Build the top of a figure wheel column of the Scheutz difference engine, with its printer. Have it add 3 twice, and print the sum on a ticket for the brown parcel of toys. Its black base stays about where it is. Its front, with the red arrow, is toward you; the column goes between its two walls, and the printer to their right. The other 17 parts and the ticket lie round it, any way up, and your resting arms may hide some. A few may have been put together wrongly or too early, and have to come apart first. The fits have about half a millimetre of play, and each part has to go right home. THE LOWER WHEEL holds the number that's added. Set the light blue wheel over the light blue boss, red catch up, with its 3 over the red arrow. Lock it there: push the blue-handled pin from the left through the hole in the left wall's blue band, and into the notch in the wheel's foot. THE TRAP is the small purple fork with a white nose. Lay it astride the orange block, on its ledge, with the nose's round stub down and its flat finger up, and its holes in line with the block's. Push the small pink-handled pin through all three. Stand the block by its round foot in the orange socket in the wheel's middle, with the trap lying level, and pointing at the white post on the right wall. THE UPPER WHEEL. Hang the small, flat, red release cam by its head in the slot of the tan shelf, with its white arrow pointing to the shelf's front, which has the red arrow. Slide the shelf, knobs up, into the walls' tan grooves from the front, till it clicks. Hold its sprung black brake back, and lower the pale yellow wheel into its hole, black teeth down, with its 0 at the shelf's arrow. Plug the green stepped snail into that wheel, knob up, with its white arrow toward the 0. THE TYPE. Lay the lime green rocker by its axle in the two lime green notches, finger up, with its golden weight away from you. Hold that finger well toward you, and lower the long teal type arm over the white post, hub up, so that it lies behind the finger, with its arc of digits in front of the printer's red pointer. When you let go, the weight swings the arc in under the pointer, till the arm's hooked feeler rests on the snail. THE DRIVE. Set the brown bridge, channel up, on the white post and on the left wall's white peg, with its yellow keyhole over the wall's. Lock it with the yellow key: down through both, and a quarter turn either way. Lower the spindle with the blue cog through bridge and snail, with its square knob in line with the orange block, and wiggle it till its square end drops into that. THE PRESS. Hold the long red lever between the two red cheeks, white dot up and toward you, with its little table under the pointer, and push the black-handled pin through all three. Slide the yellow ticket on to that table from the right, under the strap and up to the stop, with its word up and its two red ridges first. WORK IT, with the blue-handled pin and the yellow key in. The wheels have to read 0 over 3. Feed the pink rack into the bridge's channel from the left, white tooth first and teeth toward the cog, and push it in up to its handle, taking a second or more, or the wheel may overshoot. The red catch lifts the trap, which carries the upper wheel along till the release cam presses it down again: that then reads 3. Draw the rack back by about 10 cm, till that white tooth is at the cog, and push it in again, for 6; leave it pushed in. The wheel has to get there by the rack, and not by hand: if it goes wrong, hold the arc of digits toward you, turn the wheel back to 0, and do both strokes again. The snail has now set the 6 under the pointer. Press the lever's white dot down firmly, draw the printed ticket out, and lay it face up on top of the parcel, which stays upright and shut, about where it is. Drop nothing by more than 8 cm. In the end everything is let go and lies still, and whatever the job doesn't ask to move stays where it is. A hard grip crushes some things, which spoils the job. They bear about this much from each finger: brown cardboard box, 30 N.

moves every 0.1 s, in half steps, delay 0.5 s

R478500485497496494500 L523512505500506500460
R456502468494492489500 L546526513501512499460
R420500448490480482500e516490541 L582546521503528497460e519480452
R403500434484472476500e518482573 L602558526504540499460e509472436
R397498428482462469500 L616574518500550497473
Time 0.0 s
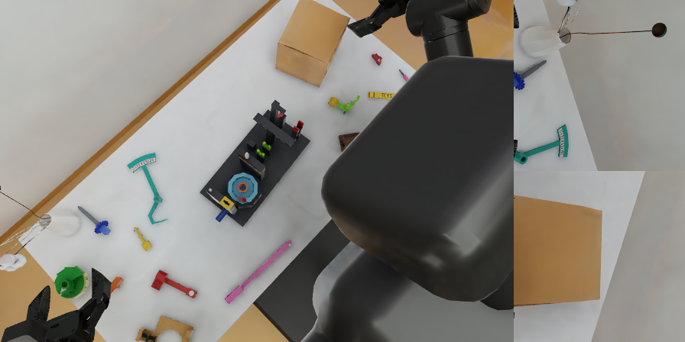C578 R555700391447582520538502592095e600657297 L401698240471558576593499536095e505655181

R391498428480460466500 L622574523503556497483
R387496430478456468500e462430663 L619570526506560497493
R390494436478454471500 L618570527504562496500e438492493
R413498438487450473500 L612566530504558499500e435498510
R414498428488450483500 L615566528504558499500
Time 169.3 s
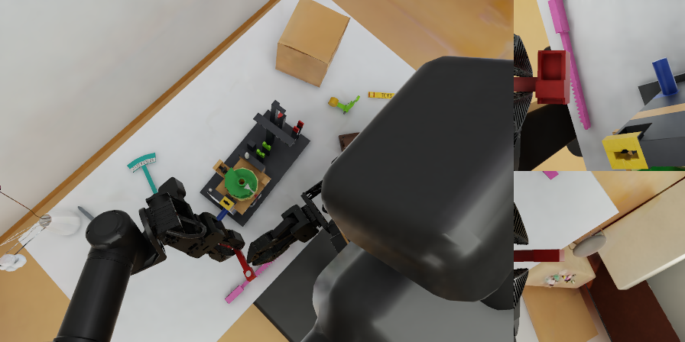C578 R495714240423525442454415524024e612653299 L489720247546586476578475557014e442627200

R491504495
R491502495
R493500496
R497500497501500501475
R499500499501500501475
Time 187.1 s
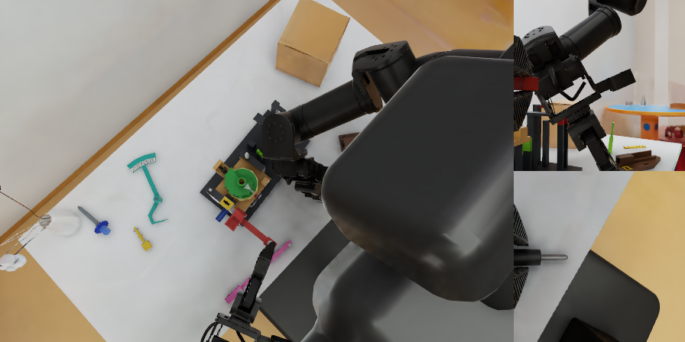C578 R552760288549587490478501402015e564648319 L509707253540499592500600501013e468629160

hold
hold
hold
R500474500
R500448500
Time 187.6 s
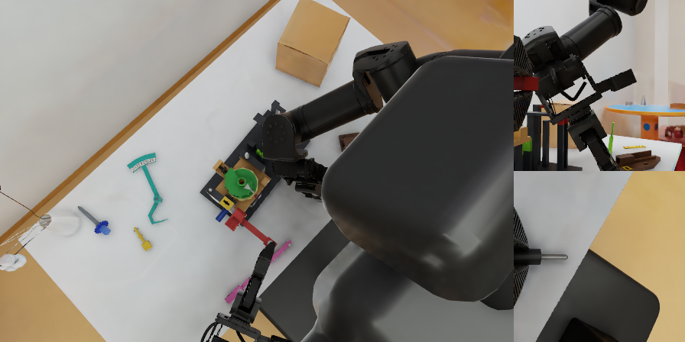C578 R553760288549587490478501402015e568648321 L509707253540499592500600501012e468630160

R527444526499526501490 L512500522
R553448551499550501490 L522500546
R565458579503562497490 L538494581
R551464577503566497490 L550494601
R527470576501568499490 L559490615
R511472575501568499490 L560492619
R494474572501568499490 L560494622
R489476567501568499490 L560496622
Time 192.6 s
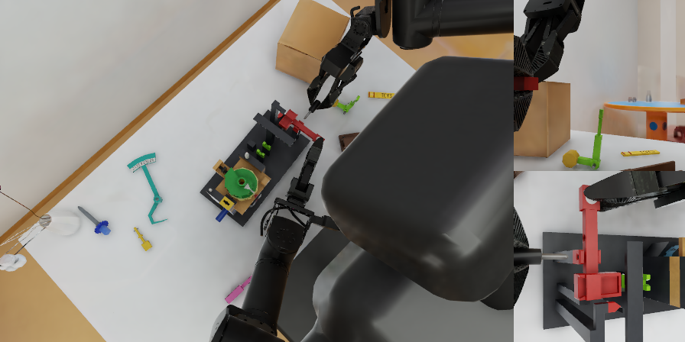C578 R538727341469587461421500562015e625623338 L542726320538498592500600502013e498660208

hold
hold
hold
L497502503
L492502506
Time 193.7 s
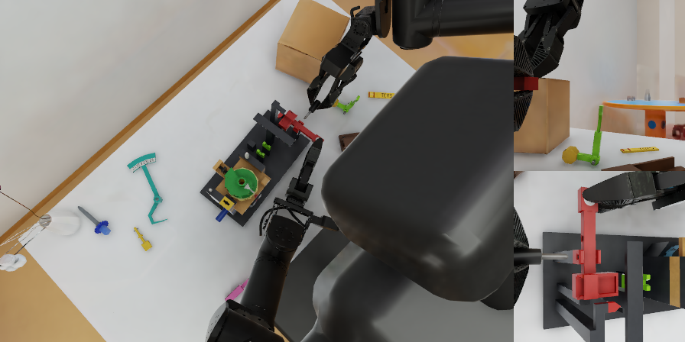C578 R538727341469587461421500562015e625623338 L541727320539499592500600501013e497660209

L485498513
L487498510
L492498506e487498504
L494498503e489498503
hold
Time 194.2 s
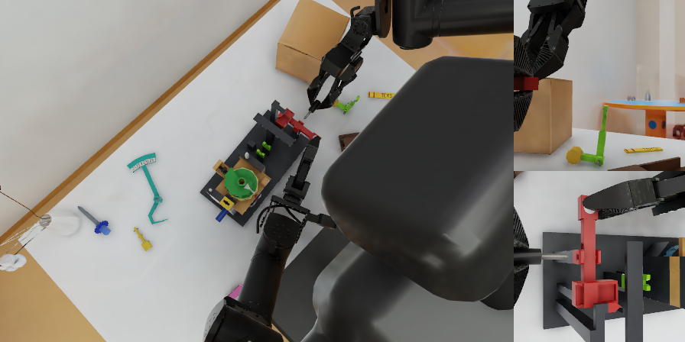C578 R538727341469587461421500562015e625623338 L539727322539499592500600501013e496660211

hold
L497498503
hold
hold
hold
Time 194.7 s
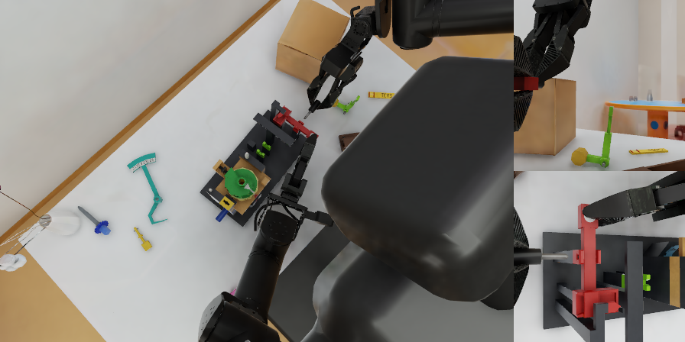C578 R538727341469587461421500562015e625623338 L538727322539499592500600501013e495660212

hold
L499500501
L497500503
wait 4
R499500499
R496500496
R493502493
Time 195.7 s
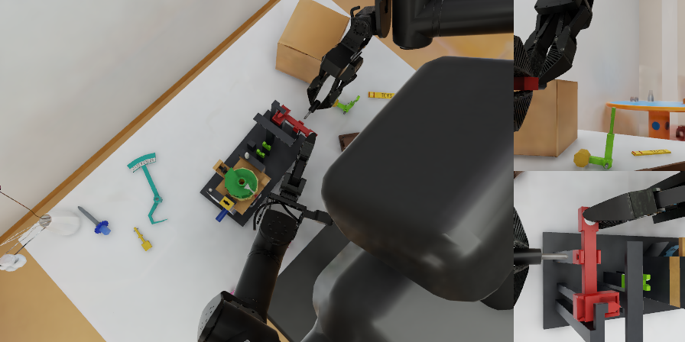C578 R538727341469587461421500562016e624623338 L537727323538499592500600502013e494660212

R493502493499498499490
R497502494
hold
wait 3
R496500499
R493500496
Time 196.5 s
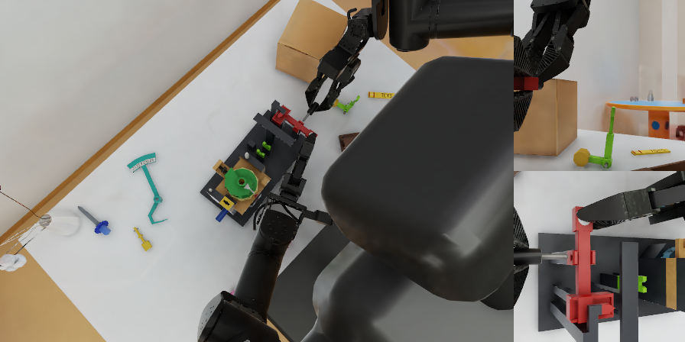C578 R537727339470587460421501561016e624624338 L537727323538499592500600502013e494660212

R493498493
R493498493
R494500492
R494500492
R493500490
R490500487
R493500490
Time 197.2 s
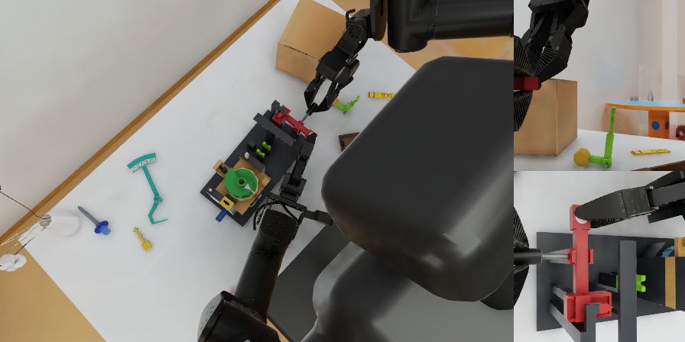C578 R536727339470587460421501561016e623624338 L537727323538499592500600502013e494660212

R493500490
R491498489
R490498487
R488498486
R490500487
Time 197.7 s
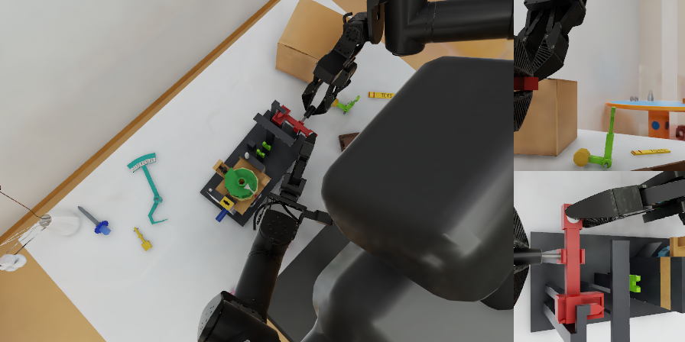C578 R535727337470587460421501561016e623625338 L537727323539499592500600502013e494660212

R491498489
R494498492
R494498492
R493498490
R493498490
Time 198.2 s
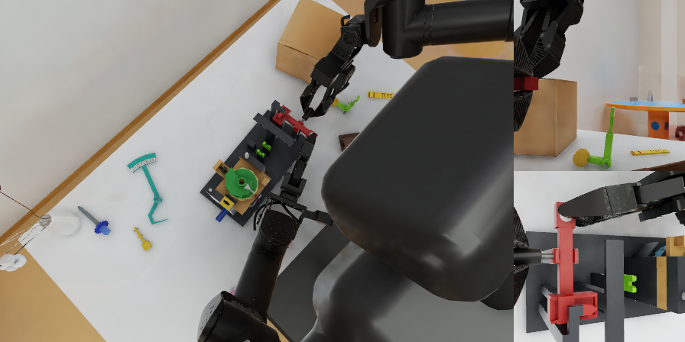C578 R533727335471587460421501561016e623626338 L537727323539499592500600502013e494660212

R493498490
R491498489
R491498486
R490498485497500503490
R488496483
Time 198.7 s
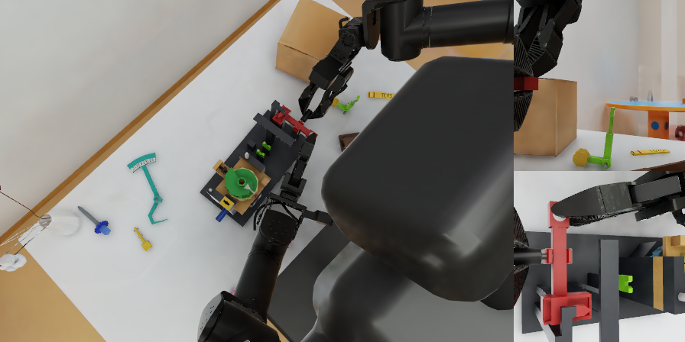C578 R532727334471587461421501561016e622626337 L537727323539499592500600502013e494660212

R485496480496498504490
R485496478496498504490
R491494483
R490494485
R490494485
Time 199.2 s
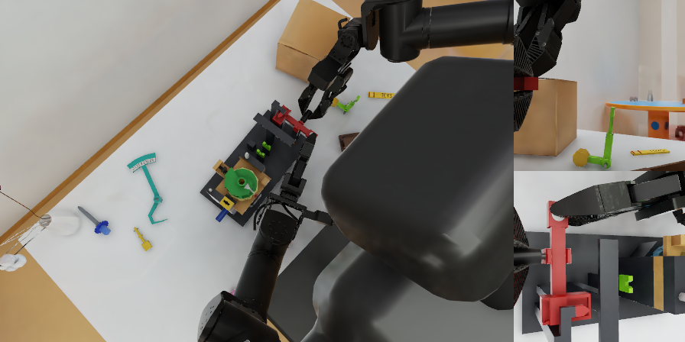C578 R532727334471587461421502562015e622626337 L537727323539499592500600502013e494660212

R490494485
R490496485
R490494485
R490494485
R490496485
R494498492499500501490
R500500500500500500490
R499500499500500500514 L499500499499500499518
R499498499500500500510 L499500499499500499518
R499498499500500500507 L500500500500500500515
L503500500500502500507
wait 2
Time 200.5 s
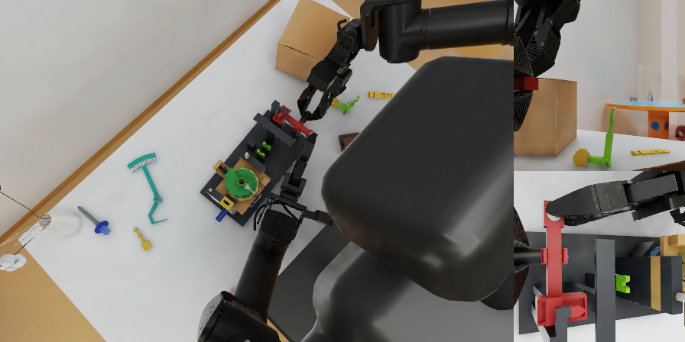C578 R532727333471587461421502562016e622626337 L537727323539499592500600501014e494660212

hold
hold
R506486506 L495500485
R510472513 L488500469
R517460522 L482504452
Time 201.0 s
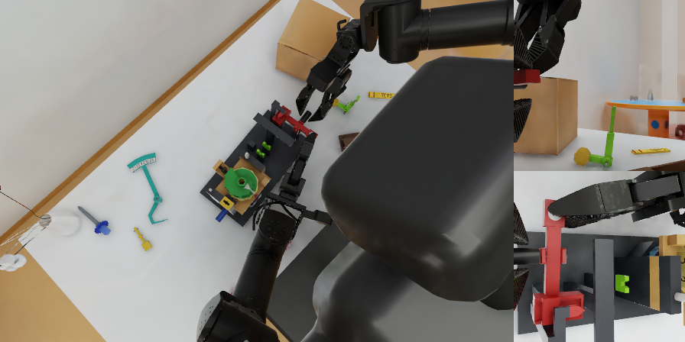C578 R531727333471587461421501562024e623625338 L537727323539499592500600501029e493660211

R520454525 L479502447
R546472530487496490500 L469498434
R570492534474494481500 L460492423
R586500552467492477500 L449488406
R593500553463486475500 L441486394
R593516559493484490500 L437486387
R585526556521484507500 L438486388
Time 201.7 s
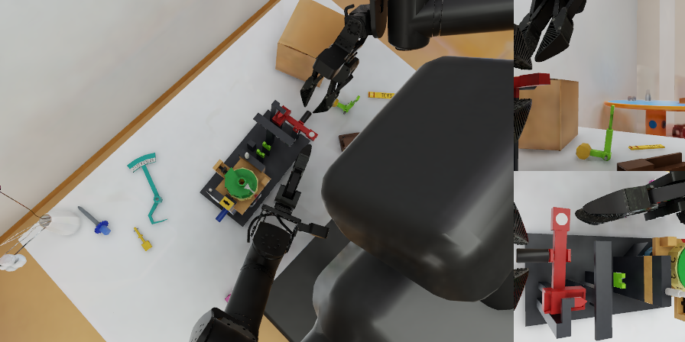C578 R537718336474586455420507560024e624621340 L532726312540499592500600501029e488658201

R586542541540486513500 L438486388
R571554530551488519500e572442483 L438486388
R560560510548488516500e560448480 L431488392
R554564499544490515500 L427492397
R535560489527494509500 L404504432
